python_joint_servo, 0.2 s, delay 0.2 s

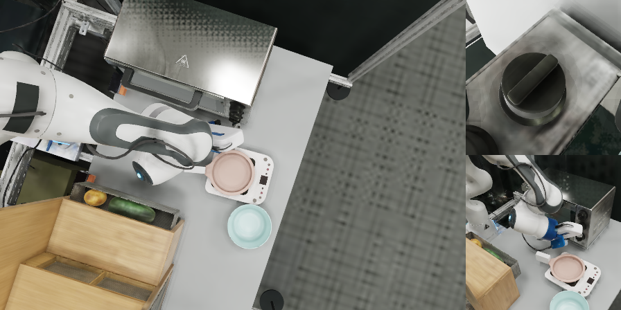R joints -17 7 26 -141 105 147 32, 510 132 86, 48 65 -59, -77 -2 -64, 61. Camera 565 26 941, -1 4 -100, 95 31 0
arm.servo_j([-0.290, 0.120, 0.455, -2.456, 1.833, 2.558, 0.550])
arm.gripper.move(0.061)

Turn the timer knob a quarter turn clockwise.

arm.servo_j([-0.266, 0.202, 0.459, -2.386, 1.871, 2.594, 0.475])
arm.gripper.move(0.062)
